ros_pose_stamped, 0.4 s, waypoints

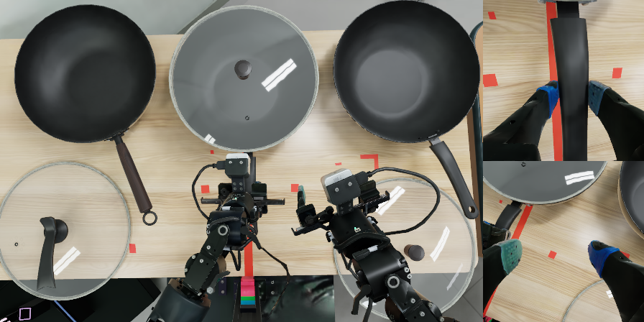R 308 -143 215, 65 24 -73, 35 -94 1, 66. L 305 -14 89, 37 -19 -91, -3 -98 19, 28. Camera 294 -9 851, 9 1 -100, -2 -100 -2
right_pose: {position: {x: 0.3084, y: -0.1427, z: 0.2152}, orientation: {x: -0.914, y: -0.165, z: -0.364, w: 0.063}}
right_gripper: {position: 0.0662}
left_pose: {position: {x: 0.3054, y: -0.0140, z: 0.0891}, orientation: {x: 0.977, y: 0.005, z: 0.189, w: 0.097}}
left_gripper: {position: 0.0282}

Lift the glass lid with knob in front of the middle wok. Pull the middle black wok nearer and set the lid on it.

right_pose: {position: {x: 0.2958, y: -0.1513, z: 0.2168}, orientation: {x: -0.912, y: -0.158, z: -0.373, w: 0.062}}
right_gripper: {position: 0.0661}
left_pose: {position: {x: 0.3231, y: -0.0056, z: 0.0929}, orientation: {x: 0.972, y: 0.019, z: 0.218, w: 0.088}}
left_gripper: {position: 0.0000}
